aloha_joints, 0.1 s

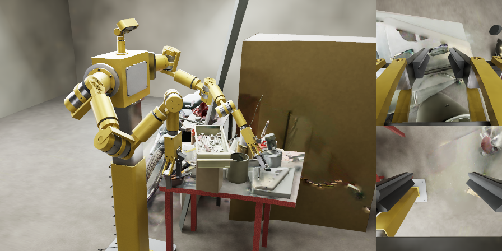R joints -48 41 87 -99 57 135 28, 431 -464 247, 0 1 -100, -1 -100 -1, 91. L joints 18 83 14 -41 -59 37 -72, 727 122 111, 57 -24 -79, -6 -97 24, 36. Camera 934 -1679 985, -32 88 -34, 94 34 0
[0.310, 1.454, 0.237, -0.707, -1.028, 0.647, -1.253, 0.39, -0.836, 0.711, 1.518, -1.731, 0.992, 2.362, 0.487, 1.00]

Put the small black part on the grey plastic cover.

[0.366, 1.513, 0.232, -0.571, -1.077, 0.589, -1.186, 0.33, -0.836, 0.711, 1.518, -1.731, 0.992, 2.362, 0.487, 1.00]
